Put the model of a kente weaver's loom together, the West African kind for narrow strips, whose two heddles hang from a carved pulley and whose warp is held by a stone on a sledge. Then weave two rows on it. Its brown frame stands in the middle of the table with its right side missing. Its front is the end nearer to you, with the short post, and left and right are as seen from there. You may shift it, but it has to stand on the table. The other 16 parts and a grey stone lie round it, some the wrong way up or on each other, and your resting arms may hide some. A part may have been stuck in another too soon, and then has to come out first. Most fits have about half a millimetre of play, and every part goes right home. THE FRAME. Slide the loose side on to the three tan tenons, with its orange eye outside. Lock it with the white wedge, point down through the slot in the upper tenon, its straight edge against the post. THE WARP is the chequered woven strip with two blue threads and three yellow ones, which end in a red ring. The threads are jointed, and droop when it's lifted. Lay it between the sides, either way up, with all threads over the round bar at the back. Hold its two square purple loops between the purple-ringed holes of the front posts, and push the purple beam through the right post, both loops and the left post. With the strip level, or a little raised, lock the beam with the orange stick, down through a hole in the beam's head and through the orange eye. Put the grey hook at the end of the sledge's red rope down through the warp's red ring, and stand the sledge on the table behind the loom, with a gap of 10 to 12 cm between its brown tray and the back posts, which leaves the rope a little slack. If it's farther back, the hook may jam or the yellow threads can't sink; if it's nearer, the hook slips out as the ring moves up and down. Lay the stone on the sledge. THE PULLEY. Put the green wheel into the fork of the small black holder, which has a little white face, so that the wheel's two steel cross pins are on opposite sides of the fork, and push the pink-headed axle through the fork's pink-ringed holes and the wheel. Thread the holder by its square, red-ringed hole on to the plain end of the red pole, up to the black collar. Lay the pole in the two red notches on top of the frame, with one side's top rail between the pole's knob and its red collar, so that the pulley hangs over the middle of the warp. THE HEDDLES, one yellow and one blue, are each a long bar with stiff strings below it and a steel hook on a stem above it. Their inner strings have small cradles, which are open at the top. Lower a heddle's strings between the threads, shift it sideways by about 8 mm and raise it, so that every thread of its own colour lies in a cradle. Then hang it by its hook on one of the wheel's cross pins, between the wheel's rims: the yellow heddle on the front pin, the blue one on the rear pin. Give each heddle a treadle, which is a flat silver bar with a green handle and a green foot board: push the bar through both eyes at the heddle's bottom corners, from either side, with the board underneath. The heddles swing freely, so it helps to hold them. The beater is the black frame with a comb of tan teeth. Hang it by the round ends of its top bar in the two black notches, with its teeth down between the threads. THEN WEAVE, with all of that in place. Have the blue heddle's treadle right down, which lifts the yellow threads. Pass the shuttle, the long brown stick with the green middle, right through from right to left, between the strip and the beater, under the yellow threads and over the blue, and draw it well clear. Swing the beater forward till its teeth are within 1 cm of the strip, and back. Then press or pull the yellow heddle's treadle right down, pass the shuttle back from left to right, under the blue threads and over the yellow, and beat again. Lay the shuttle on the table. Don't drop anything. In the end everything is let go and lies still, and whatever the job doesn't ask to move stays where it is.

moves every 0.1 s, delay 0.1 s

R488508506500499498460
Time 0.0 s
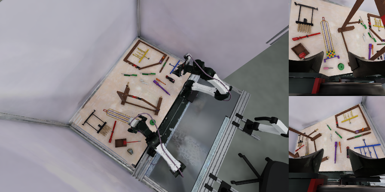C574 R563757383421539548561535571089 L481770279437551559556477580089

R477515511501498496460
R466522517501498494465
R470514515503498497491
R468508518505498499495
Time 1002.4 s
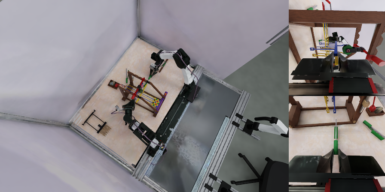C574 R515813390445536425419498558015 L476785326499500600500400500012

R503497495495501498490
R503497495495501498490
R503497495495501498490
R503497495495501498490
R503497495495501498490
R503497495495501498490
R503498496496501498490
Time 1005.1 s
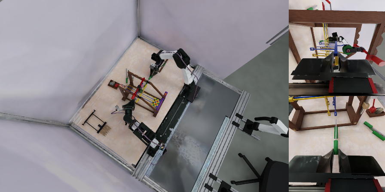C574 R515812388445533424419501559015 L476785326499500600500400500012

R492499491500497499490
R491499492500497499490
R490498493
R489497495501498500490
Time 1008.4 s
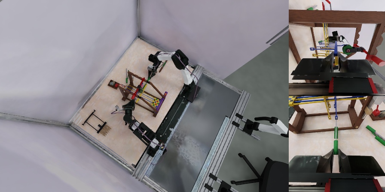C574 R511811383449534421416503555015 L476785326499500600500400500012

R495499495500500501490
R496499495
R496499494500499500490
R497498494
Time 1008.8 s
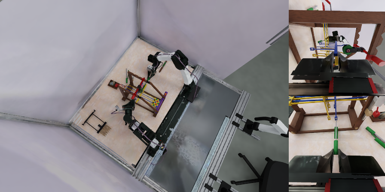C574 R509811383449534421416502554015 L476785326499500600500400500012

R498498493
R499498494
R499498494
R499498494
R499498494
R499498494
R499498494
R499498494
R499498494
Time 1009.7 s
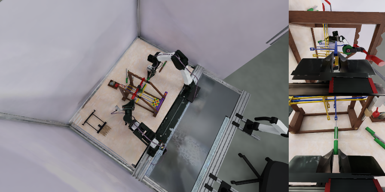C574 R509811383449534421416501554015 L475785326498500600500400500012

R500498495
R500498495
R500498495
R500498495
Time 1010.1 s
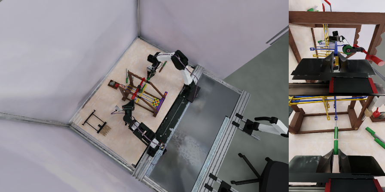C574 R509811382449534421416502554015 L475785326498500600500400500012

R500498495
R500498495
R500498496
R500498496
R500498495
R500498496
R500498496
R500498496
R500498496
R500498496
R500498496
R500498496
R500498496
R500498496
R500498496
R500498496
R500498496
R500498496
R500498496
R500498496
R500498496
R501498498
R502498500
R504497502
R505497503
R506497504
R507497506
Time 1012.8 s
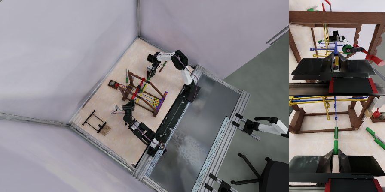C574 R509811382450535420415501553015 L476785326499500600500400500012

R506499507
R505500508 L498499498
R506501507 L498500498
R506501507498503500490 L498500498
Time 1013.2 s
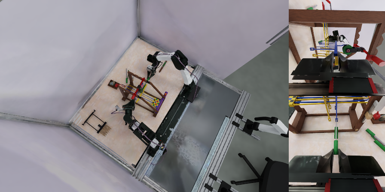C574 R509810382451534420415501552015 L476785327499500600499400500012

R506501507498503499490 L498500498
R506501507498503499490 L498500498
R506501507498503499490 L498500498
R506501507498503499490 L498500498
R506501507498503499490
R506501506498502499490
R505501504
R504501504
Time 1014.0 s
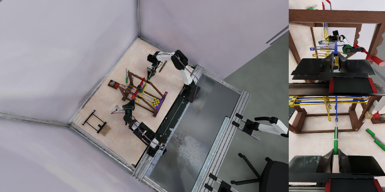C574 R510810382451534420415501552015 L476785327499500600499400500012

R502502503
R501502502
R501502502
R501502502
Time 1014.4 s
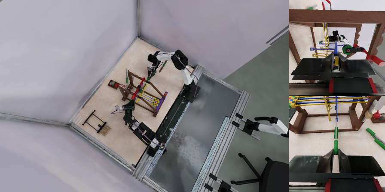C574 R510810382451534420415502553014 L476785327499500600499400500012

R501502502
R501502502
R501502502
R501502503
R501502502
R501502502
R500502502
R500502502
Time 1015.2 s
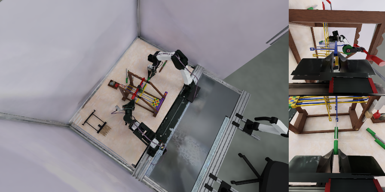C574 R510810382451533419415503553015 L476785326499500600499400500012

R500502502
R500502503
R500502503
R500502502
R500501502
R500501502
R500501502
R500501502
R500501502
R500501502
R500501502
R500501502
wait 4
R499501499
R498501498
R497502497
R496502496
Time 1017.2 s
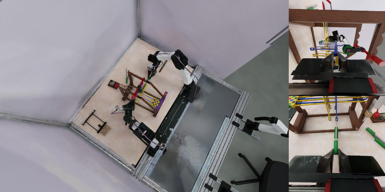C574 R510810383451533420415502553015 L476785326499500600499400500012

R496502495
R497502495
R497501494
R497500494
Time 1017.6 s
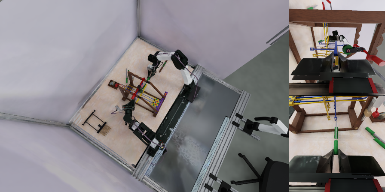C574 R510811383450533420416502554015 L476785326499500600499400500012

R498499494
R498499494
R498498494
R498498493
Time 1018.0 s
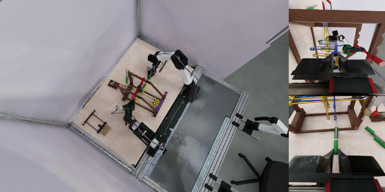C574 R510811384450533420416502554015 L476785326499500600499400500012

R498498493
R498498493
R499498493
R499498493
R499498493
R498498494
R498498494
R498497494
R498497495
R499497496
R499497495
R499497495
R499497495
R498497496
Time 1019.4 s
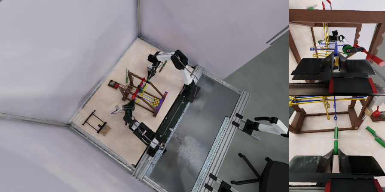C574 R510811383450533420416503554015 L476785326499500600499400500012

R498497496
R498497496
R499497497
R499496497
R499496497
R497496496
R496496494
R495496493500498501490
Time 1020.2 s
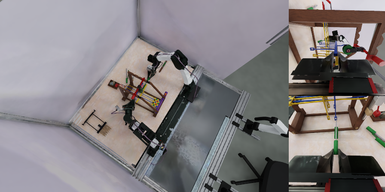C574 R510812383450534420416503554015 L476785326499500600499400500012

R494495491500497502490
R493494490500497502490
R492494489500496501490
R491494488499496501490
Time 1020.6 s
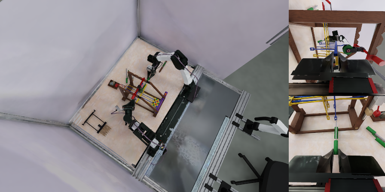C574 R509812382450534420416503554015 L476785326499500600500400500012

R491493487499496501490
R493495487498496501490
R494495487498496500490
R494495487498496500490
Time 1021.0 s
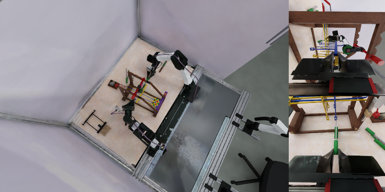C574 R508811382450534420415502553015 L475785326498500600500400500012

R494495487498496501490
R494496487498496501490
R494496487498497501490
R494496487498497501490
R494496487498497501490
R494496487499496501490
R496496490499497501490
R497496493499497501490
R499496496498497501490
R501496499498497501490
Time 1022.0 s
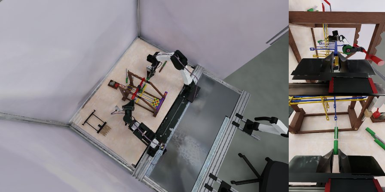C574 R508811383451534420415502553015 L475785326498500600500400500012

R503496501498497500490
R505496503498498500490
R505496503
R505496505
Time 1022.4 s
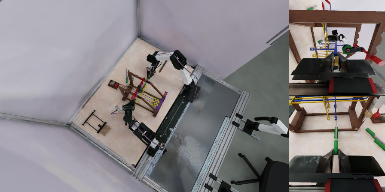C574 R509811383452533419414501551015 L476785326499500600500400500012

R504497507
R503497508
R502498507
R502498506
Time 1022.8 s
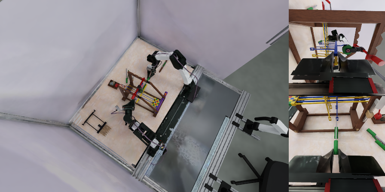C574 R509811383453533418413502550015 L476785326499500600499400500012

R501498505
R500498505
R500498505
R500498505
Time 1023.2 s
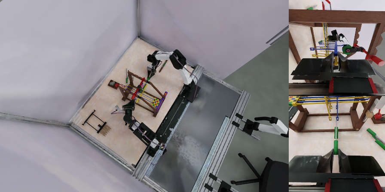C574 R510811383454532418413502550015 L476785326499500600499400500012

R500499505
R500499505
R500499505
R500499506
R500499505
R500499505
R500499504
R500499503
R499499504
R499499504
R499499504
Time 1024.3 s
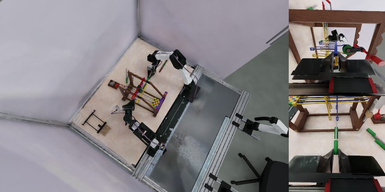C574 R510810384453532418413502550015 L476785326499500600499400500012

R500499503
R500499503
R500500503
R500500503
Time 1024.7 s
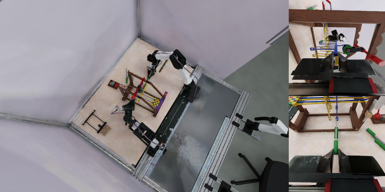C574 R510810384453532418413502550015 L476785326499500600499400500012

R500500503
R500500503
R500500503
R500500503
R500500502
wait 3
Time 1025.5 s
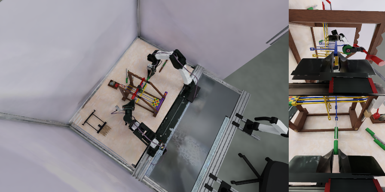C574 R510810385453532418414502550015 L476785326499500600499400500012

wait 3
R500499498
R500499497
R499499495
R499498495
R499498496
R500498496
R500498496
R500498496
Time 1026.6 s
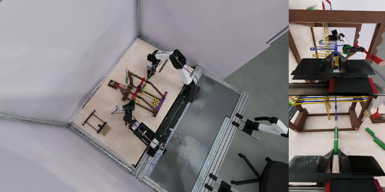C574 R510810385453532418414502550015 L476785326499500600500400500012

R500498496
R500498496
R500498496
R500498496
R500497496
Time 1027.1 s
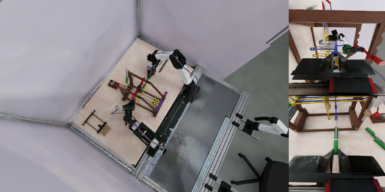C574 R510811385453532418414503551015 L476785326499500600500400500012

R499496497
R498494498
R498493498
R498493498
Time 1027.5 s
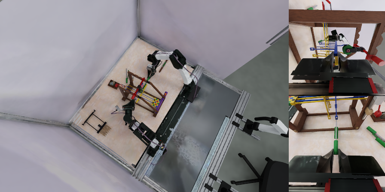C574 R510812384453532418414504551015 L476785326499500600500400500012

R498493498
R498493498
R498493498
R498493498
R499494498
R499495499
R500497500
hold
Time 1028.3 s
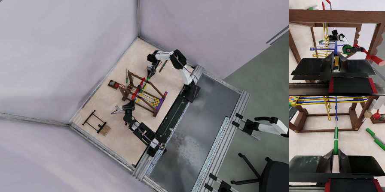C574 R510810384453533418414502551015 L476785326499500600500400500012

hold
R500501499
R499502499
R499502499
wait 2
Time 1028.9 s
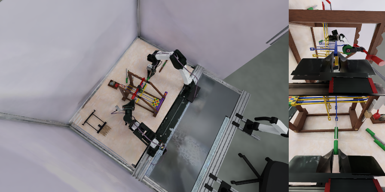C574 R509810384453533418414502551015 L476785326499500600500400500012

hold
hold
R500501498
R499501497
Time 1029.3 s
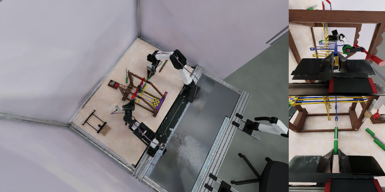C574 R509810384453533418414502551015 L476785326499500600500400500012

R498501496
R497500497
R497499498
R498498499
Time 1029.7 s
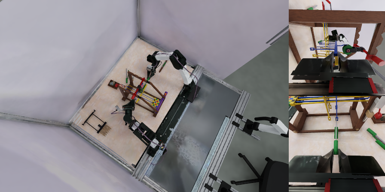C574 R509811383453532418414503551015 L476785326499500600500400500012

R499498500
R499498500
hold
hold
hold
R500498500
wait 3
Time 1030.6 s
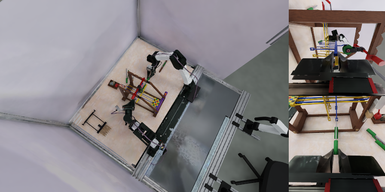C574 R509811382453532418414502551015 L476785326499500600500400500012

R499499499
R498499498
R498500497
R498500496
R499500497
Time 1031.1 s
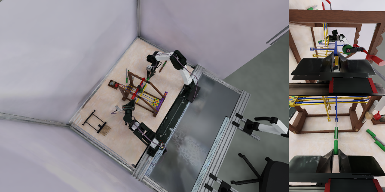C574 R508811382453533418414502551015 L476785326499500600500400500012

hold
hold
hold
hold
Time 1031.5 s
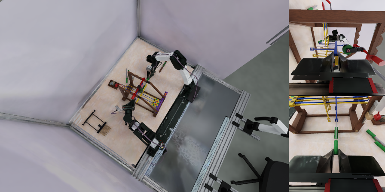C574 R508811382453533418414502551015 L476785326499500600500400500012

hold
R498500497
R497500495500499500490
R495500493
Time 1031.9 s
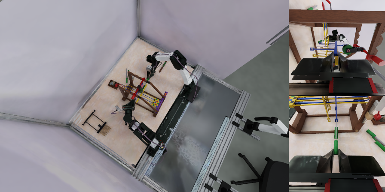C574 R508811381452533418414502551015 L476785326499500600500400500012

R495500493500498500490
R495500493
R495500494
R494500494
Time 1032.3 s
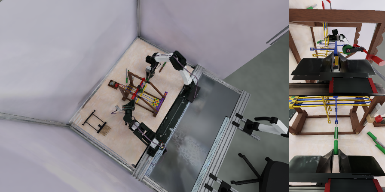C574 R506811379454532417413501549015 L476785326499500600499400500012

R494500494500499500490
R496500496
R498500499
hold
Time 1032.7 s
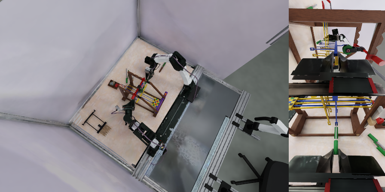C574 R505811377455532417412502548015 L476785326500500600499400500012

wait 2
R498500498
R496500496
R494500494
R494500492
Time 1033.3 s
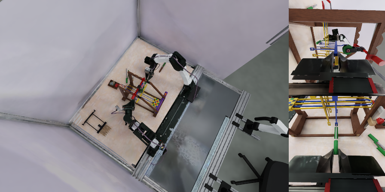C574 R505811376455532417412502548015 L476785326499500600499400500012

R494500492
R494500493
R493500493
R493500493
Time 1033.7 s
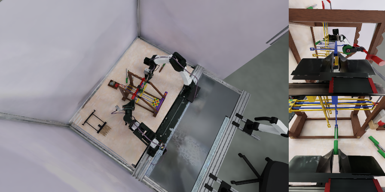C574 R503811374455533417412502548015 L476785326499500600499400500012

R495500495
R495500495500500500490
R494500495
R495500496
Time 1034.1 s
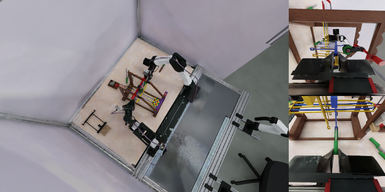C574 R502811371455532417412502548015 L476785326499500600499400500012

R496500498
R498500500
hold
hold
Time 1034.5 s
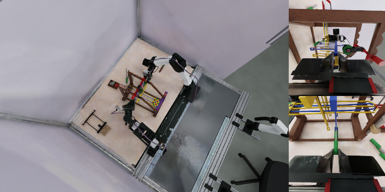C574 R501811370456532416412503548015 L476785326499500600499400500012

hold
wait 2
R498500498
R496500496
R495500493
